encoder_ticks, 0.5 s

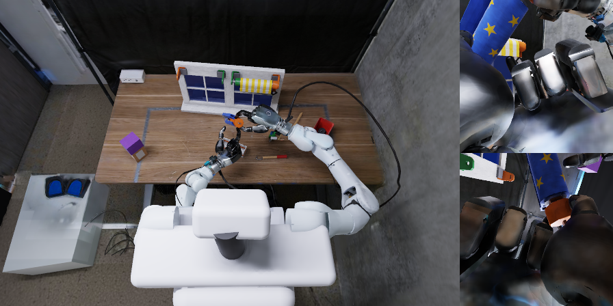R joints -40 -58 -27 -105 -22 41 -11, 470 -21 333, 12 85 -52, -58 -36 -73, 36, tips -24 -139 245, -23 -187 246, -5 -142 145, 20 -138 143, 37 -147 131. L joints 78 4 8 -114 -119 34 19, 490 16 251, 75 -11 65, 12 -95 -30, 51, tips -47 136 233, -47 198 231, -20 155 132, 0 156 130, 15 166 116. Camera -180 -10 1308, 46 2 -89, 2 -100 -2
1592,1384,1742,857,1800,2514,1923,36,-24,-139,245,-23,-187,246,-5,-142,145,20,-138,143,37,-147,131,2940,2090,2140,749,688,2436,2268,51,-47,136,233,-47,198,231,-20,155,132,0,156,130,15,166,116

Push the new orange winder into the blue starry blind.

1591,1383,1743,857,1801,2512,1922,13,-24,-138,245,-24,-188,246,-5,-142,145,21,-138,143,37,-147,131,2911,2064,2150,701,607,2370,2417,54,-47,137,233,-47,198,231,-20,155,132,0,156,130,15,166,116
